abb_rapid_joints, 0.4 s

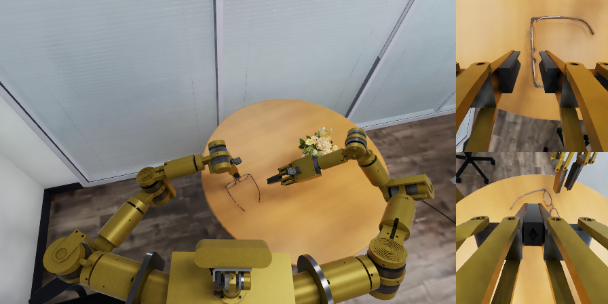R joints -30 39 61 -108 95 94 -38, 401 -176 242, 9 63 -77, 96 14 23, 0. L joints 3 105 -15 -50 -66 87 -15, 493 -27 139, 24 -21 -95, -88 -47 -12, 25. Camera -145 14 1294, 55 0 -84, 1 -100 1
T_ROB_R: MoveAbsJ [-29.7,39.3,61.2,-108.3,94.6,94.0,-37.9], vmax, fine, tool0;
T_ROB_R: g_MoveTo 0.0;
T_ROB_L: MoveAbsJ [2.7,104.8,-15.5,-50.2,-66.4,87.3,-15.0], vmax, fine, tool0;
T_ROB_L: g_MoveTo 24.7;

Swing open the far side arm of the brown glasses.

Stop;
